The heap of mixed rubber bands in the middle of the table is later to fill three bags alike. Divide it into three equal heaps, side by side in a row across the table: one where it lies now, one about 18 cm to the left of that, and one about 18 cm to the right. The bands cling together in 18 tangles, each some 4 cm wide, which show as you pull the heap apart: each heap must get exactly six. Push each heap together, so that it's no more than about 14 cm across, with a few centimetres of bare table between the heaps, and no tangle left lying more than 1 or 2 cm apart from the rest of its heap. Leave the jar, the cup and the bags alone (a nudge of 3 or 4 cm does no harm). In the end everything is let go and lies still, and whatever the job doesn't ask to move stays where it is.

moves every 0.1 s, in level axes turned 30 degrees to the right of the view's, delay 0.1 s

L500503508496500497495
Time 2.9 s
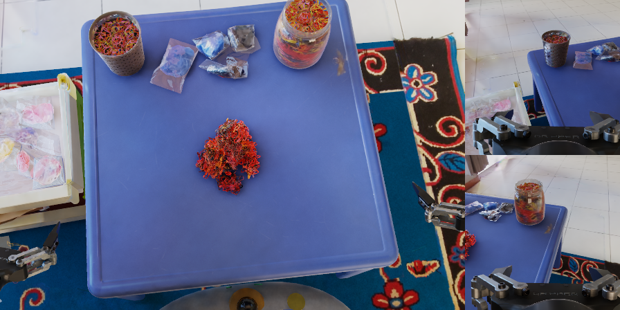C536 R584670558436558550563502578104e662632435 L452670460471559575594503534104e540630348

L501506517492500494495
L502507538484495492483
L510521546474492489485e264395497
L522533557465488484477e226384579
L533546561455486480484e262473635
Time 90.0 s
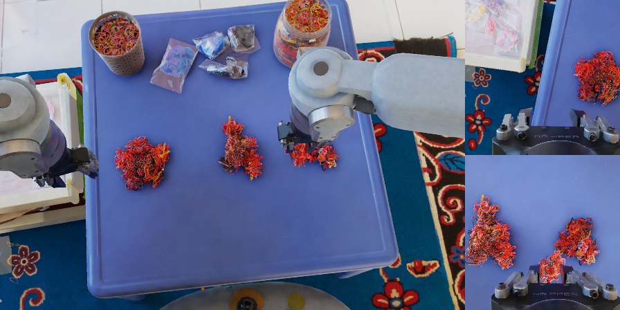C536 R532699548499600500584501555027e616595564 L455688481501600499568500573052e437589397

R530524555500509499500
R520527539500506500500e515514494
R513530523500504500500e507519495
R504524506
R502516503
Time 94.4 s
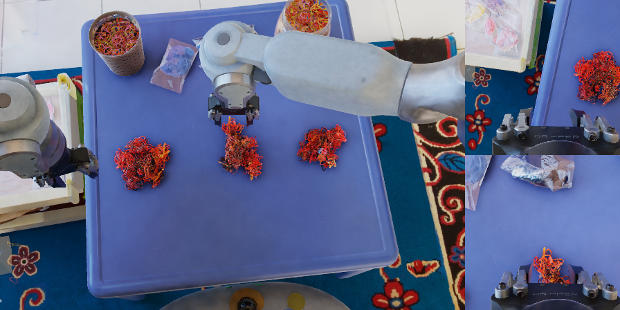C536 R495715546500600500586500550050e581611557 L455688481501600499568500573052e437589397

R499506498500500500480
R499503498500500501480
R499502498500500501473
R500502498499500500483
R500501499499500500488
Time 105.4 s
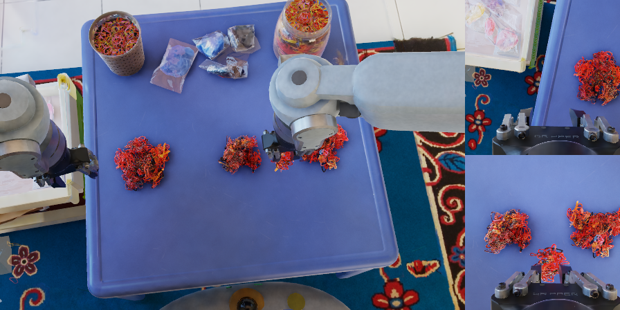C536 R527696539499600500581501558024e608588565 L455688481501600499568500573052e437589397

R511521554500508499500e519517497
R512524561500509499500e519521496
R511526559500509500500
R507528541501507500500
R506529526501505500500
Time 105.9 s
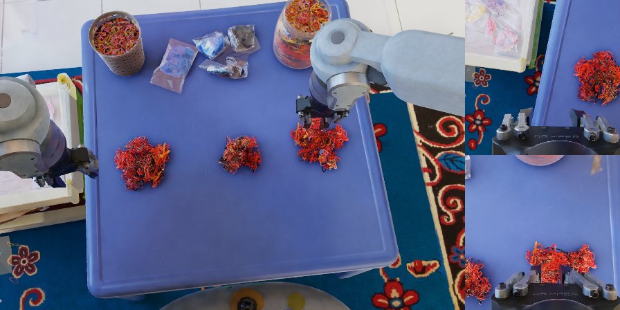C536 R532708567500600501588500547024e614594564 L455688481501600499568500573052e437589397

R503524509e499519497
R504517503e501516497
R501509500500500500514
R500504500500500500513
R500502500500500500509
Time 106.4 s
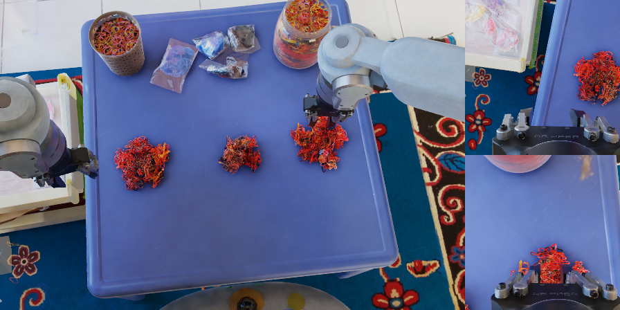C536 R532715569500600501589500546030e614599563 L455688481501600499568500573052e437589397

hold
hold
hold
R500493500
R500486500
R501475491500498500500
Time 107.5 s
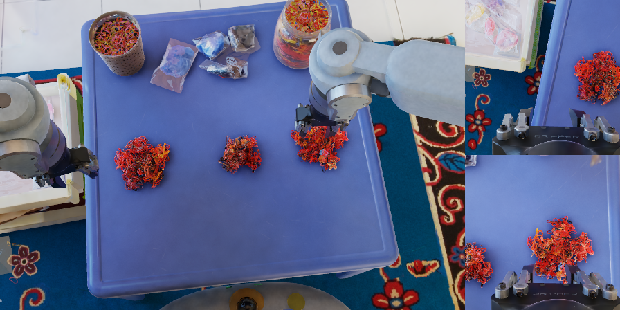C536 R533701555501600501585499553044e618595564 L455688481501600499568500573052e437589397

R502483465499494501506
R502488480500496500500
R502494492
R500497497
hold
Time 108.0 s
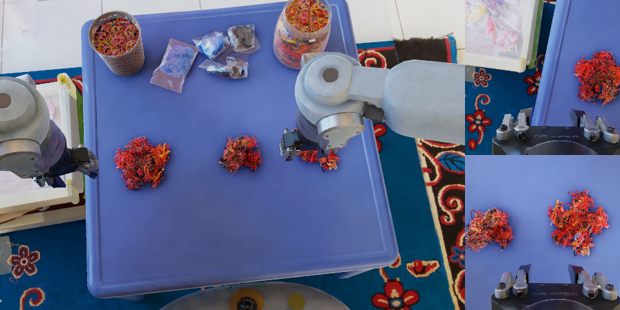C536 R534695542500600500581500559051e618594564 L455688481501600499568500573052e437589397

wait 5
R493497495
R485494490
R481492487
R482493488
R489496494
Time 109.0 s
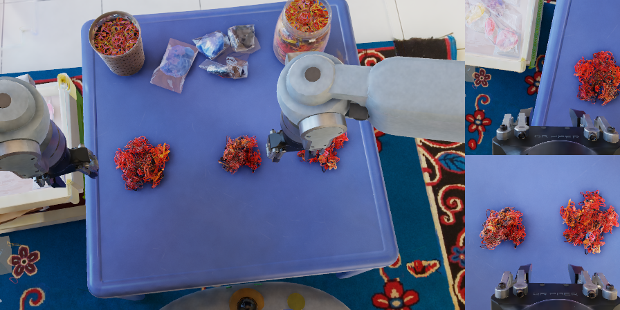C536 R528692537500600500581500559051e613594564 L455688481501600499568500573052e437589397

R496499499
R501500502
hold
hold
hold
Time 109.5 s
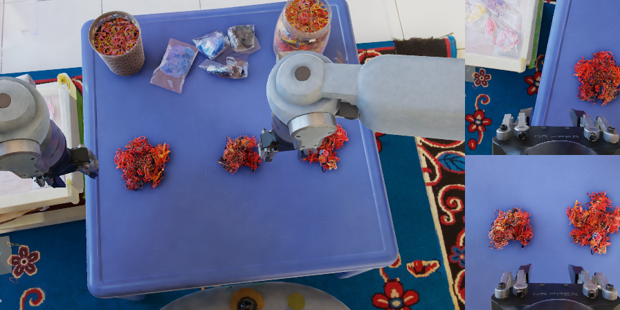C536 R527692537500600500581500559051e610594565 L455688481501600499568500573052e437589397

hold
hold
hold
hold
hold
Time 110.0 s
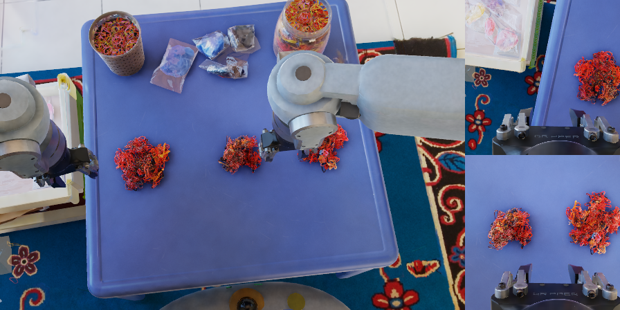C536 R527692537500600500581500559051e611594565 L455688481501600499568500573052e437589397

hold
hold
hold
hold
hold
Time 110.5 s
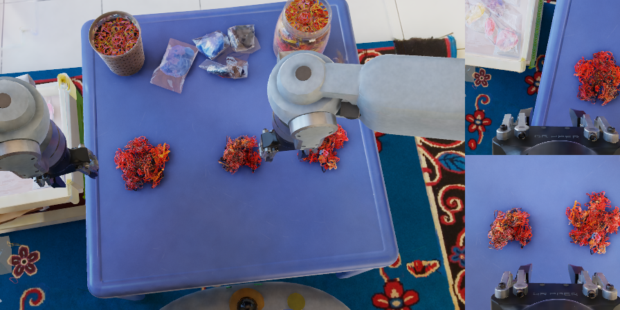C536 R527692537500600500581500559051e611594565 L455688481501600499568500573052e437589397

done
